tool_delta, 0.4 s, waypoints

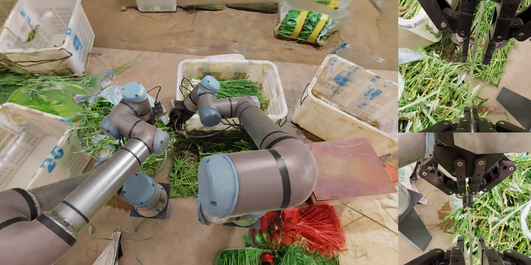R -120 841 462, -58 79 -19, -30 0 95, 22. L -203 848 429, 0 100 -1, 42 -1 -91, 5. Camera 1378, 2 89 46, 100 -2 0

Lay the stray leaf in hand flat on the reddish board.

R501500513499500500478 L500500500500500500495
